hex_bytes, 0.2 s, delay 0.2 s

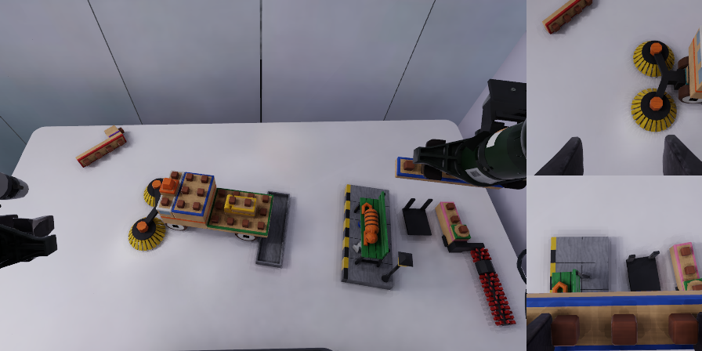R 292 415 288, 10 89 45, 99 -3 -16, 77. L -331 427 202, 4 72 70, 100 -1 -4, 46. Camera 704, 0 83 55, 100 0 0

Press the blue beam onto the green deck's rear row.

74F9028C07CB7357B1A218008008008008008008A1
